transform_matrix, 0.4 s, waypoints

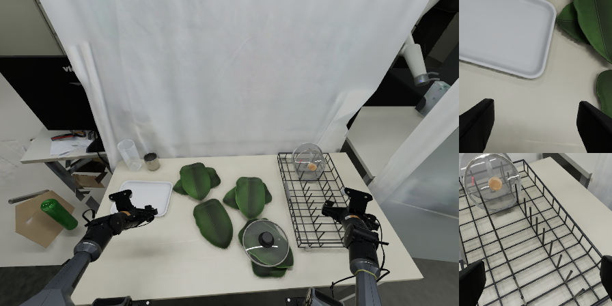R 265 -438 258, 71 -36 -61, -43 -90 3, 100. L 293 293 183, 61 -7 -79, 15 -97 20, 70. Camera -98 -7 913, 70 -3 -72, -2 -100 3
right matrix: 0.559 -0.428 0.710 0.265 -0.235 -0.903 -0.360 -0.438 0.795 0.034 -0.605 0.258; gripper: 0.100
left matrix: 0.777 0.150 0.611 0.293 0.239 -0.969 -0.066 0.293 0.582 0.197 -0.789 0.183; gripper: 0.070

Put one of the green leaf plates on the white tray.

right matrix: 0.548 -0.533 0.645 0.303 -0.344 -0.846 -0.407 -0.499 0.762 0.002 -0.647 0.273
left matrix: 0.881 0.303 0.364 0.423 0.421 -0.853 -0.309 0.259 0.217 0.425 -0.879 0.144; gripper: 0.030
